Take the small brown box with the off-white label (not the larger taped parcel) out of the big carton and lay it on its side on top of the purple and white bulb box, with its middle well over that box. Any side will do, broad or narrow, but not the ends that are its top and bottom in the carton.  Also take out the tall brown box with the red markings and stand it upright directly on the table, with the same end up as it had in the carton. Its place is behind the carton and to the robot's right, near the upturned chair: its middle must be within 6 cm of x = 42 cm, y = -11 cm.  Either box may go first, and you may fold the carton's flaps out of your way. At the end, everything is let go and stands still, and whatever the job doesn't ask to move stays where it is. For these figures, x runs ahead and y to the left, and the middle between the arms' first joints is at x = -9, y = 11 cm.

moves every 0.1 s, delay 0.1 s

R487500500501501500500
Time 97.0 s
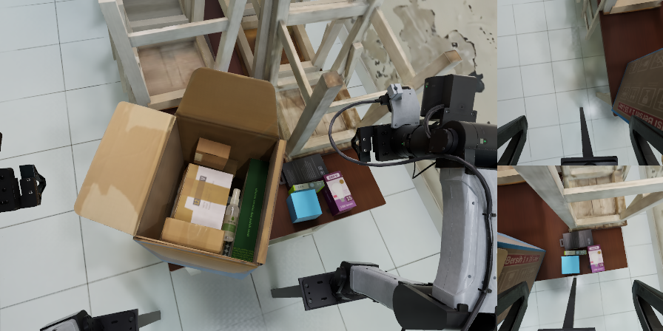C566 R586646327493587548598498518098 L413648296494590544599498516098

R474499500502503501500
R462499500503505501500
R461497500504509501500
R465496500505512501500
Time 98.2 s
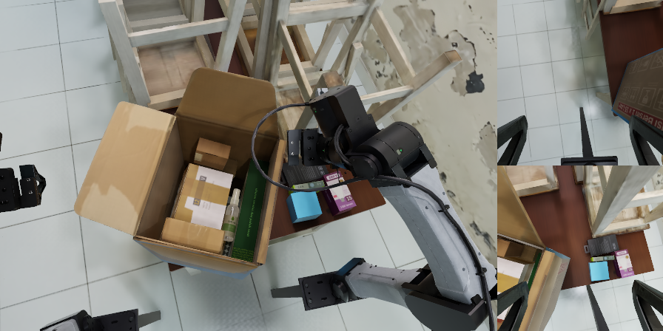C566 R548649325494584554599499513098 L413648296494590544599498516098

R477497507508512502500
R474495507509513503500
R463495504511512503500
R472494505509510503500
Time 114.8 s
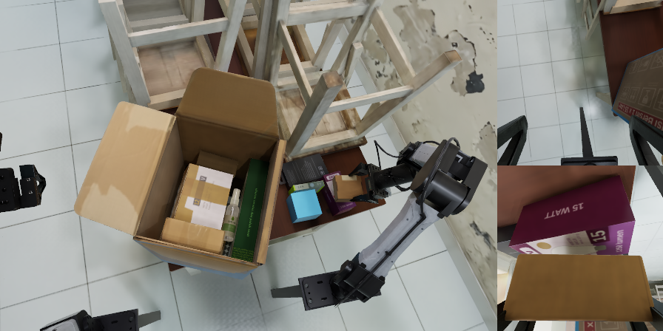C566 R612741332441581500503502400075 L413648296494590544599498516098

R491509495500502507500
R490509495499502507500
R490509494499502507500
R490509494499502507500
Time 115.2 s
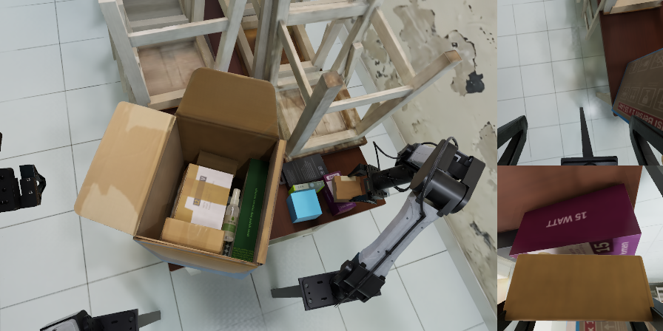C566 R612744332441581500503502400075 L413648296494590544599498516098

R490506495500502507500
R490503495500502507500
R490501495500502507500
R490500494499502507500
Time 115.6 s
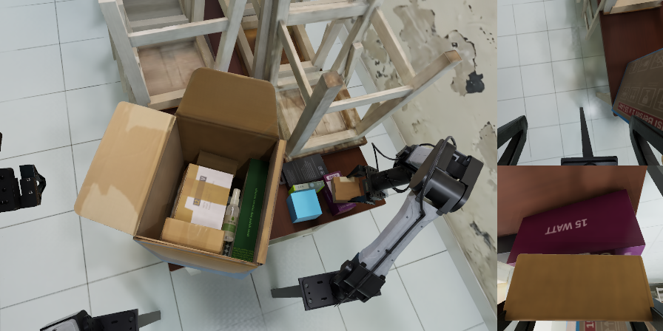C566 R612746333441581501503503400075 L413648296494590544599498516098

R489500494499502508500
R490500493499502507500
R492499493498501505500
R494498494498501504500
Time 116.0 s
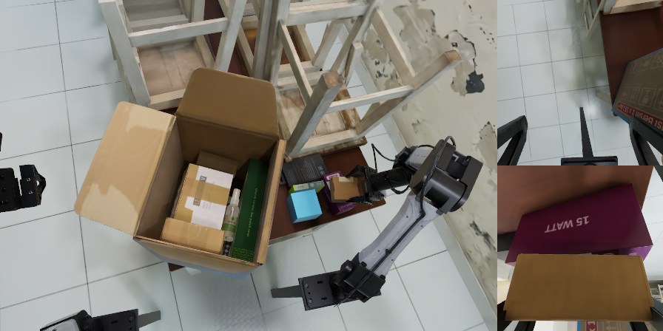C566 R610746332437578502501504400075 L413648296494590544599498516098

R496498496
R497499495
R497499495
R498499495
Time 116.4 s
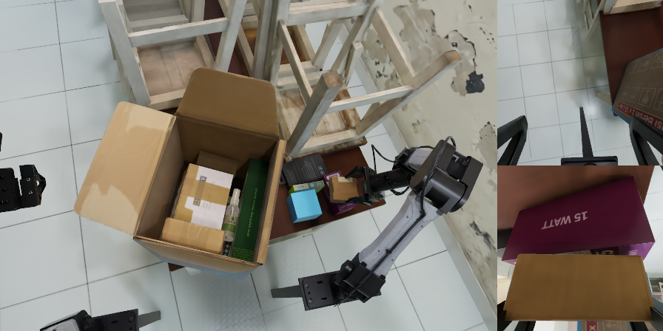C566 R609746332436577503500504400075 L413648296494590544599498516098

R499499497
hold
hold
hold
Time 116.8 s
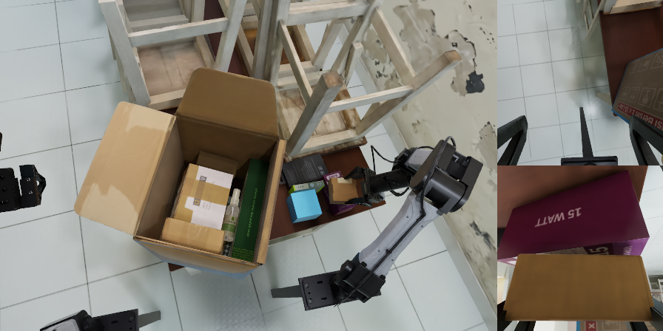C566 R609746331435576502500502400075 L413648296494590544599498516098

hold
R501500500500499499524
R501500500500499499524
R501500500500500499515
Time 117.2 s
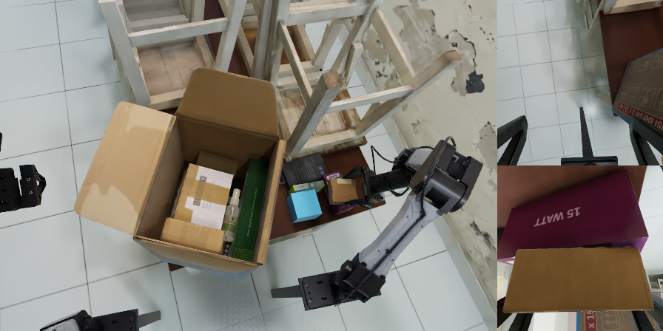C566 R609746331435576501500502400091 L413648296494590544599498516098

hold
R508487501
R514473501501500498500
R517453502501499490500
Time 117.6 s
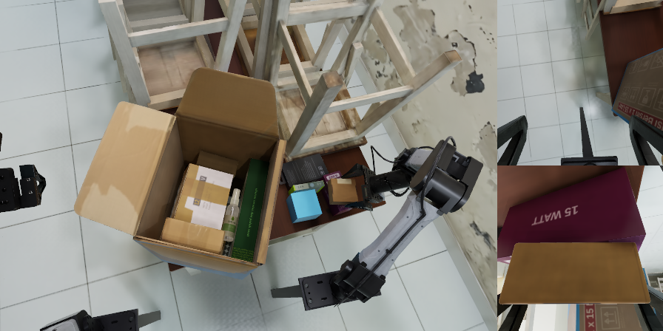C566 R609745330434575501500501400098 L413648296494590544599498516098

R519436505502499481500
R514427508503498473500
R507429504501499470500
R500440499497500471500
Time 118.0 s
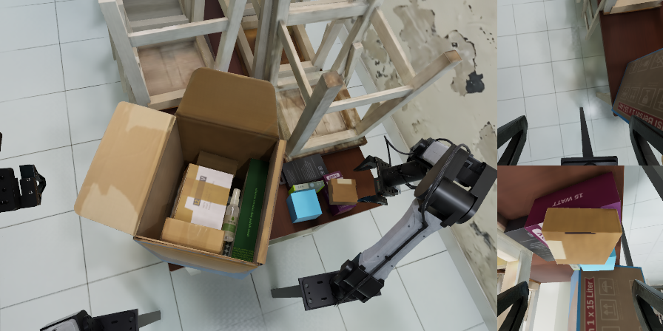C566 R614728332446584504501505400098 L413648296494590544599498516098

R500448496496502471500
R504466495496503478500
R507480495497504485500
R508492497498504490500
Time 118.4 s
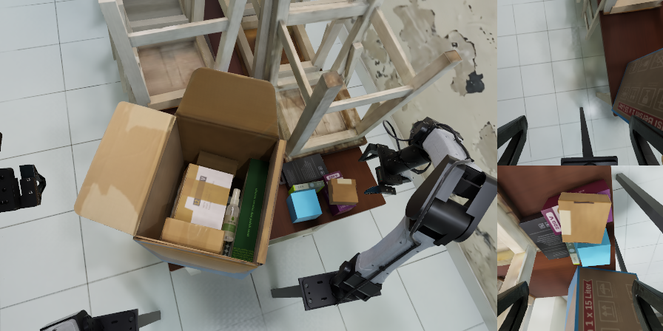C566 R611713332465594501504503400098 L413648296494590544599498516098

R507496499499503492500
R506495501500502493500
R506495501501502494500
R505494502502501495500
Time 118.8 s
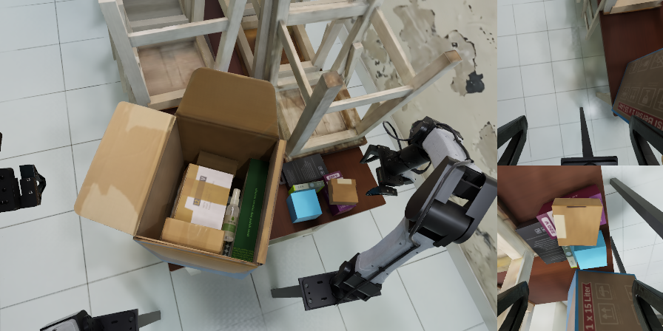C566 R612713331469595499501499400098 L413648296494590544599498516098

R503494503503500496500
R502495505503500497500
R501498504
R501501504
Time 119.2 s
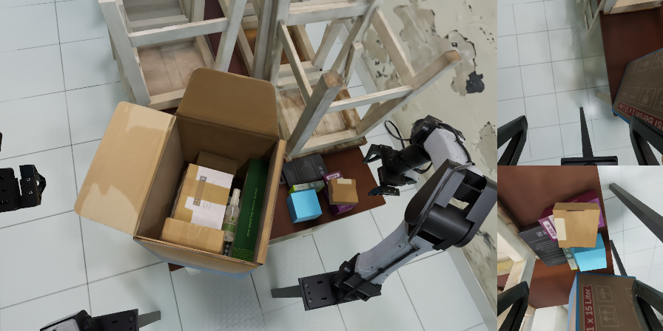C566 R613711330472596500500500400098 L413648296494590544599498516098

R501501504
R501501504
R501501503
R501501502
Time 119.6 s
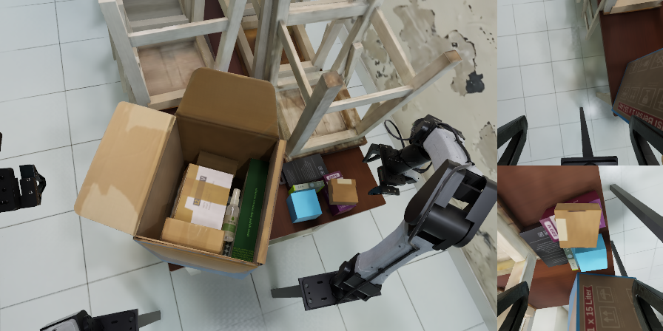C566 R613711331472596500500500400098 L413648296494590544599498516098

hold
hold
hold
hold
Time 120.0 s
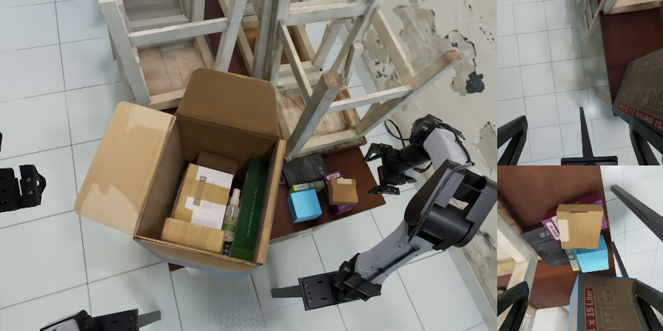C566 R613711331473596501500501400098 L413648296494590544599498516098

R494489502504495501500
R488477504508490502500
R481463506514485503500
R476452506517481504500
R472447505519479505500
R470447504518478506500
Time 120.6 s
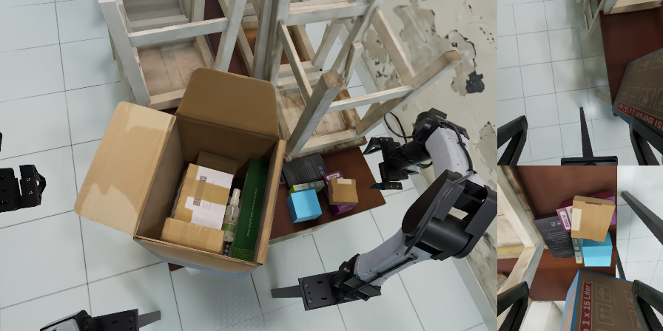C566 R609701334474596511515516402098 L413648296494590544599498516098

R469446506519477507500
R469444507519477507500
R469444506520477507500
R468444505520477507500
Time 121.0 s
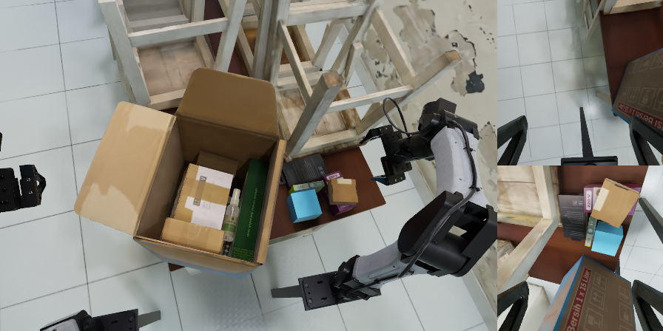C566 R603688336469593521531531410098 L413648296494590544599498516098

R467444504520477507500
R466443505521476507500
R466443505521476507500
R466443504521476507500
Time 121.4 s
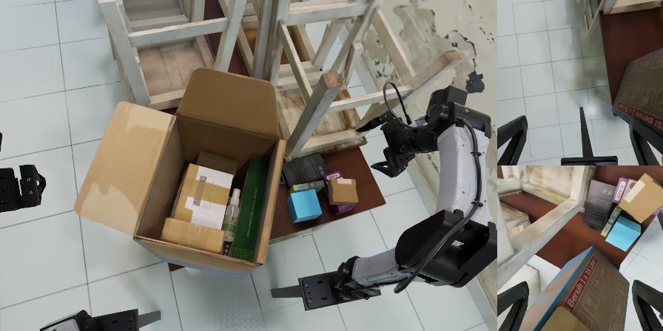C566 R594672338460586531549549428098 L413648296494590544599498516098

R465443504522476507500
R464443503522476507500
R463443503522476507500
R463442502522476507500
